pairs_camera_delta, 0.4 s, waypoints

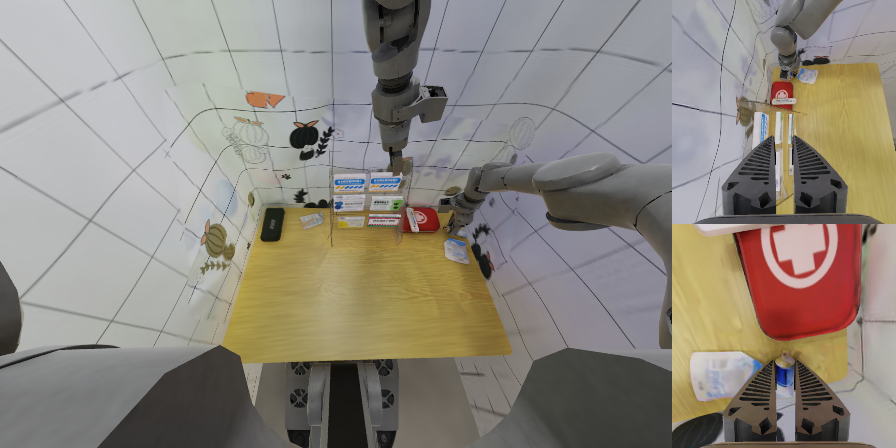R 541 26 887, 18 52 83, 24 -84 48, 34. L 174 -167 555, 27 38 88, 3 91 -40, 31. Base. Head 0 53. Camera 745, 0 -60 -80

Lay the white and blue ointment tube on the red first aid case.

R: position x=+4 y=-2 z=-2 rotation rx=-0.1 ry=+0.6 rz=+0.3 grip=-7 | L: position x=+0 y=+0 z=+0 rotation rx=+0.0 ry=+0.0 rz=+0.1 | base forward=+0 left=+0 turn_left=+0.0 | head pan=+0.0 tilt=-0.1
